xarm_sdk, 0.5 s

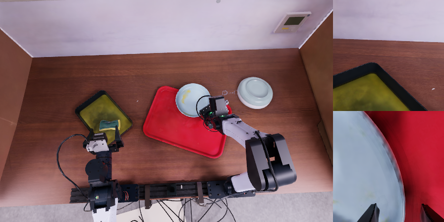R 351 -173 39, 48 17 -86, -72 -49 -49, 29. L 245 272 183, 99 10 -10, 10 -100 -1, 96. Camera 29 26 908, 37 -1 -93, -4 -100 0
right.set_servo_cartesian([351.3, -173.1, 39.3, -150.4, -6.5, -59.5])
right.set_gripper_position(262)
left.set_servo_cartesian([244.7, 272.2, 183.0, -175.7, -84.2, 1.2])
left.set_gripper_position(850)

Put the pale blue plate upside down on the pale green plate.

right.set_servo_cartesian([354.2, -170.8, 24.2, -150.6, -7.0, -59.4])
right.set_gripper_position(160)
left.set_servo_cartesian([244.7, 272.2, 183.1, -175.0, -84.2, 0.5])
